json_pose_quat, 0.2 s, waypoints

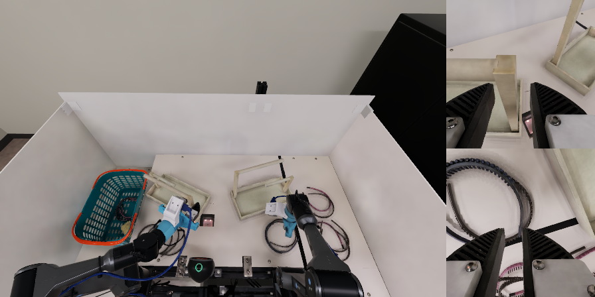R 210 -328 83, 6 -14 -99, 96 -27 9, 19. L 242 90 198, 77 -38 -51, -44 -90 0, 38. Camera -61 -38 923, 64 0 -77, 1 -100 1
{"right": {"position": [0.210, -0.328, 0.083], "rotation": [0.073, 0.796, 0.601, -0.018], "gripper": 0.019}, "left": {"position": [0.242, 0.090, 0.198], "rotation": [0.113, 0.845, -0.199, 0.483], "gripper": 0.038}}

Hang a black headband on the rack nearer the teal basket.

{"right": {"position": [0.218, -0.328, 0.071], "rotation": [0.055, 0.793, 0.606, -0.030], "gripper": 0.018}, "left": {"gripper": 0.037}}
